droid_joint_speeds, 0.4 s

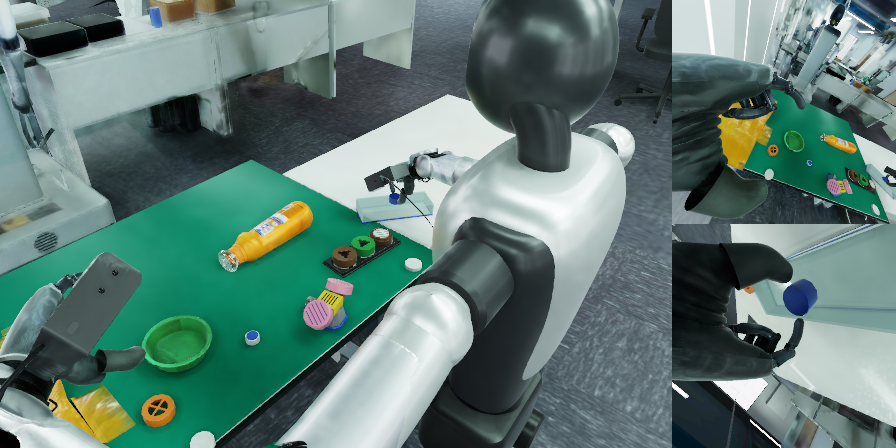R joints -46 -18 -4 -35 73 25 7, 538 -452 61, 3 -2 -100, 87 -49 3, 47, tips 46 113 110, 39 145 135, 23 110 67, 1 114 69, -21 114 67. L joints -4 72 33 -79 13 -67 -34, 296 492 455, 1 -84 -54, -100 4 -9, 96, tips 58 -62 138, 79 -167 139, 47 -101 73, 25 -111 71, 5 -114 70. Camera -179 653 886, 53 -62 -58, -76 -65 0

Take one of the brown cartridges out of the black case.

[0.02, -0.03, 0.12, -0.03, -0.15, -0.01, 0.06, 0.48, 0.000, 0.000, 0.000, 0.000, 0.000, 0.000, 0.000, 0.000, 0.000, 0.000, 0.000, 0.000, 0.000, 0.000, 0.000, 0.00, 0.00, 0.00, 0.00, 0.00, 0.00, 0.00, 0.00, 0.000, 0.000, 0.000, 0.000, 0.000, 0.000, 0.000, 0.000, 0.000, 0.000, 0.000, 0.000, 0.000, 0.000, 0.000]
